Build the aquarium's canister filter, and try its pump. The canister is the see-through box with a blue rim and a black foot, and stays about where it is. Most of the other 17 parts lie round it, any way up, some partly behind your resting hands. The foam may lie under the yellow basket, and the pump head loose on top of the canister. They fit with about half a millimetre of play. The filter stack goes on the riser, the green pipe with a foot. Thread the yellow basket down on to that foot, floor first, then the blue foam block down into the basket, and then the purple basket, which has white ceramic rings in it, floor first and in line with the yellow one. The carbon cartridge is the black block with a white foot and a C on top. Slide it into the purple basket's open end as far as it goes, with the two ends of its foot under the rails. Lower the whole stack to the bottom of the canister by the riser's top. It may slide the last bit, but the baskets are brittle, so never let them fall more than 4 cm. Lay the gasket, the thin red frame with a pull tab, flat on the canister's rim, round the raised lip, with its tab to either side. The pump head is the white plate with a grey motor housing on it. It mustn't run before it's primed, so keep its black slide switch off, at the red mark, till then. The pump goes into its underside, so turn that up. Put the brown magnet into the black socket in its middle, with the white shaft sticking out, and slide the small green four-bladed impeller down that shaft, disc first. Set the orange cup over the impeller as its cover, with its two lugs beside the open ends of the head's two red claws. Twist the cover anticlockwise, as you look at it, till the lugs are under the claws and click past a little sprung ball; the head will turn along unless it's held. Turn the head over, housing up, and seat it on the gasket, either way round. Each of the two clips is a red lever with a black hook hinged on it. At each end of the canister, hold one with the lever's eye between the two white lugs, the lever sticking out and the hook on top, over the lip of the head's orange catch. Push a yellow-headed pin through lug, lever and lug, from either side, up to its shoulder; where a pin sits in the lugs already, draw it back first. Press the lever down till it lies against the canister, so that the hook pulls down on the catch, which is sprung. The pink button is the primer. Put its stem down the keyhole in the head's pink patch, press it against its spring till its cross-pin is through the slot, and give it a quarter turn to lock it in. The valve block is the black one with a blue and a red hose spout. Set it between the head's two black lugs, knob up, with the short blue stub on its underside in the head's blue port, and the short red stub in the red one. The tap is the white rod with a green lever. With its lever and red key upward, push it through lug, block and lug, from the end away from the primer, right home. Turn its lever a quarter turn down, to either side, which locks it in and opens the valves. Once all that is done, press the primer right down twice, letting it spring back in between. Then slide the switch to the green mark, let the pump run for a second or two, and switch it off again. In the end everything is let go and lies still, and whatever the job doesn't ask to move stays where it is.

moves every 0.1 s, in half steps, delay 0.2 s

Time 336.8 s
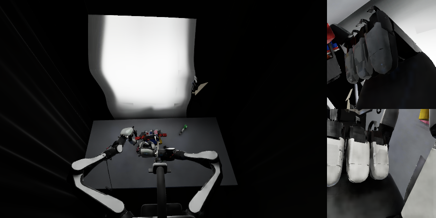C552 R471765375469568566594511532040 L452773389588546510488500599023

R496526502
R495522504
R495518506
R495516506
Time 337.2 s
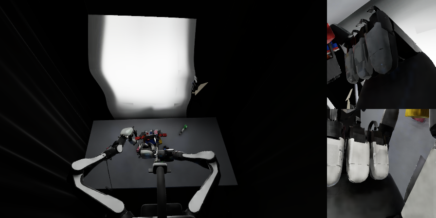C552 R471771376470569566594510532040 L452773389588546510488500599023

R495514506
R495514506
R496512505500500497500
R498508503500500497462
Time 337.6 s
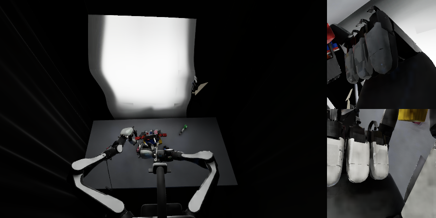C552 R470774377470569566594510532040 L452773389588546510488500599023

R499502502500500500462
R499500502502500501476
R500500503500500500483
R500500503500500500484
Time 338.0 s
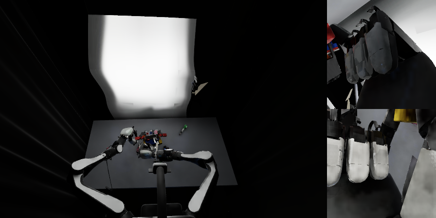C552 R470775377470570565594510532020 L452773389588546510488500599023

R500498503500500500484
hold
hold
hold
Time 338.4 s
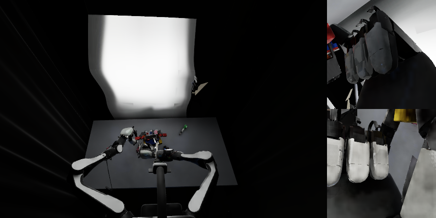C552 R470775377470569565594510533020 L452773389588546510488500599023

hold
R502498497
R506500492
R507500488
R505502481
R506502482
R505502484
R504502488
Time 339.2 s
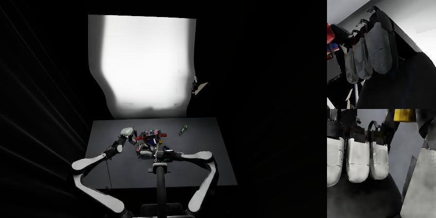C552 R470775375470569566594510532020 L452773389588546510488500599023

R503502492
R502502497
R502502497
R502502497
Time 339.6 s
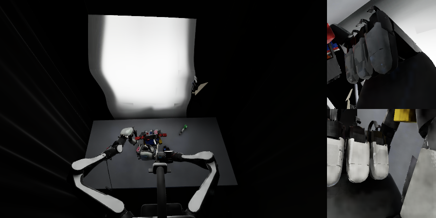C552 R470775374470570565594510532020 L452773389588546510488500599023

R502502497
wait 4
R501500496
R502500491
R505500481
R504500478
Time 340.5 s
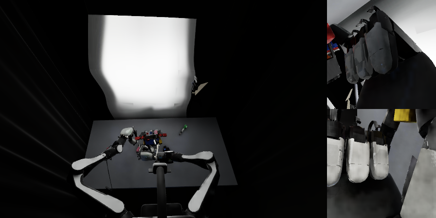C552 R471775373470569565594510533020 L452773389588546510488500599023

R504500475
R502498487
R501500488
R500498493
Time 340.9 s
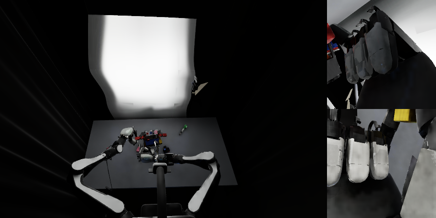C552 R471775369470569565594510533020 L452773389588546510488500599023

R499500494 L500506500
L500510500
L502514501
L503514502
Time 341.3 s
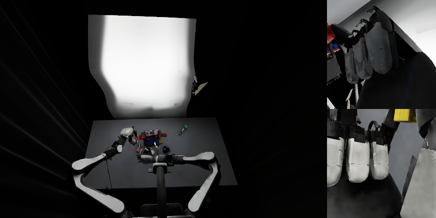C552 R472775368470570565594510533020 L452774389588547510489500599023

L503508502
L502504501
L502500501
hold
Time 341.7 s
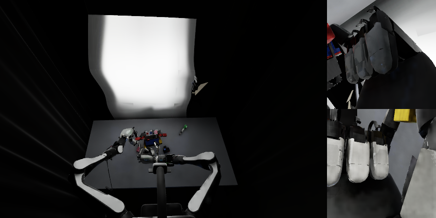C552 R472775368470570565594510533020 L453776389588547510489500599023

R496498502 L502502501
R494496505 L501506498
R494494508 L501504498
R496496509
R494496511
R495494514
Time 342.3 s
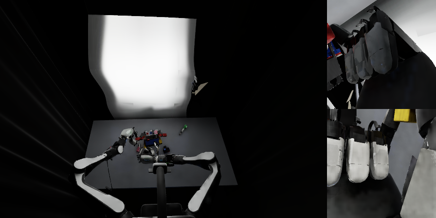C552 R472775368470570565594509533020 L453776389588547510488500599023

R496494512 L506498499
R496492512 L510496500
R496494509 L504498501
R496494509 L496502499
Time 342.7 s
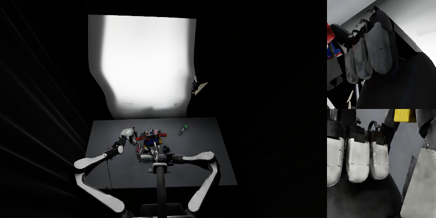C552 R471775369470570565594509533020 L453776389588547510488500599023

R497492510 L494502498
R497492508 L494502498
R497492508 L496504499
R498492509 L500506500
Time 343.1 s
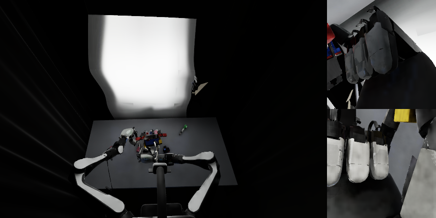C552 R471775369470570565594509533020 L453776389588546511488499599023

R497492510 L503500500
R497494510 L507492498
R498494509 L504496498
R498494509 L497502500
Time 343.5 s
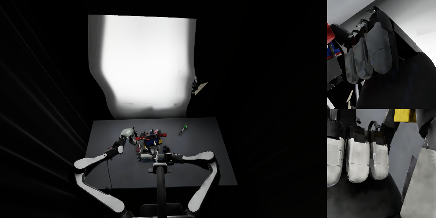C552 R471775370470570565594509533020 L453776389588547511488499599023

R497494508 L497504500
R497494508
R498494503
R499496502
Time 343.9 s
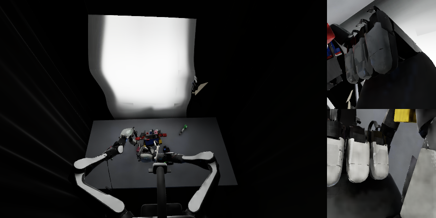C552 R471775371470570565594509533020 L453776389588547511488499599023

R497496500
R497496500
R497496500
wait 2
L501502498500500500521
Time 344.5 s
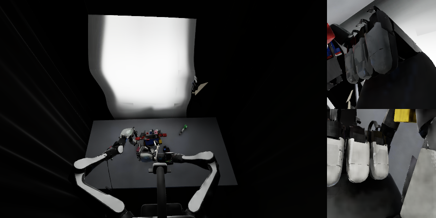C552 R471775371471570565594510532020 L453776389588547511488499599023

L501500498500500500521
L500500500500500500516
L499498502500500500509
L499498502500500500507
L499498502500500500505
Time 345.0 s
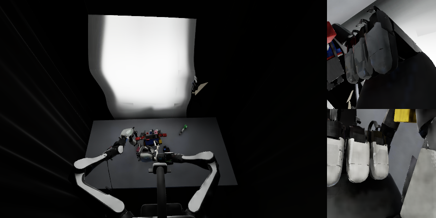C552 R471775371471570565594509532020 L453776389588547510488500599031

L499498502500500500505
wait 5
L491486498
L482472497
L468470486507502508540
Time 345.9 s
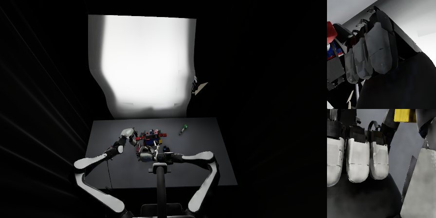C552 R471775371471570565594509532020 L453776389588547510489500599033

L461476475512504514540
L470490460515508519540
L478498453519510522537
L487504450519510522528
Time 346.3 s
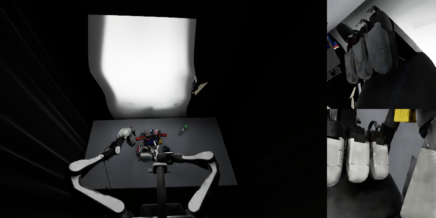C552 R471775371471570565594509532020 L447771385584553511492493599065

L492506454517510520519
L493504462514508515511
L497500478508504509507
L496500482508504506505
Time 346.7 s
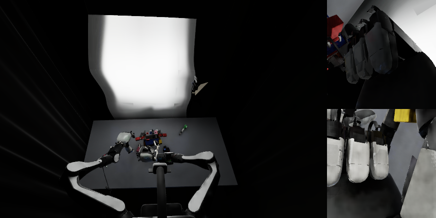C552 R471775371471570565594509532020 L446773378578562511500483598087

L496502482508504506505
L496504482507504508500
L498504483507504508500
L498502483507504508500
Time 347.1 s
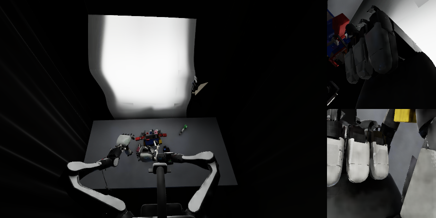C552 R471775371471570565594509532020 L445773374575565512504477597089

L498502483507504508500
L499502484505502506500
L498502489
L499500494
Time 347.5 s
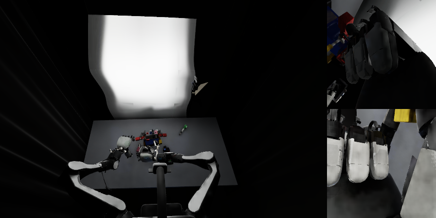C552 R471775371471570565594509532020 L445774371571569513508473596090

hold
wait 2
R500500507499498502490
R501500516497496500490
R501500516
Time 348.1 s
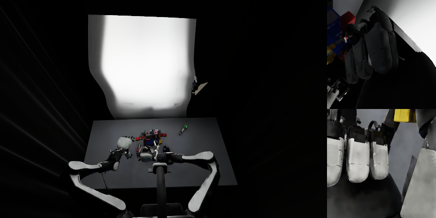C552 R471775371470570565594510533020 L445774370571569514508473596090

R501498516
R501498516
R501498516500498500490
R500500517
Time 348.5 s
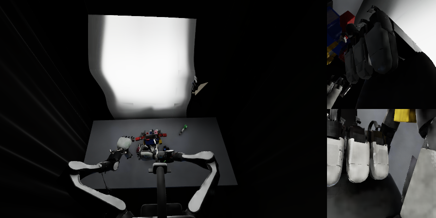C552 R471775374469571563593510534020 L445774370571569514508473596090

R498502519
R499500514501502498526
R501500508501502498526
R502500507501502498519
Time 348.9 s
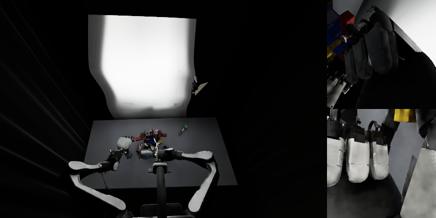C552 R470775375468571563593510536020 L445774370571569514508473596090

R505506504498502499512
R504510501497502498508
R507510500497502498506
R504508498498502499505
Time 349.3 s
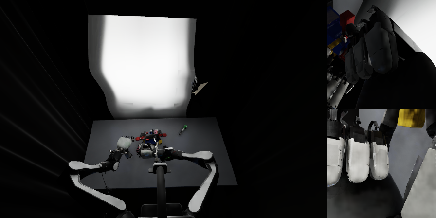C552 R470773377468570564593510536034 L445774370571569514508473596090

R503506500498502499505
R503506500498500499505
R501504498500500500505
R501502498500500500505
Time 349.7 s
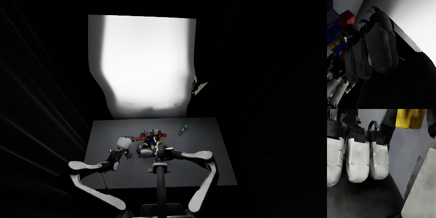C552 R470774377468570564593510535035 L444774370571569514508473596090

hold
hold
hold
hold
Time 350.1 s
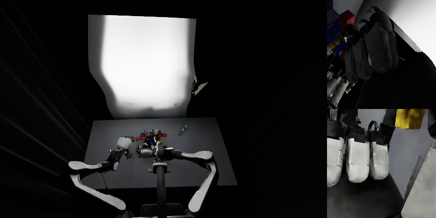C552 R470774377469570564593510535036 L444774370571569514508473596090

R506504482
R512506464
R512508451
R509508454499498502500
R507504465
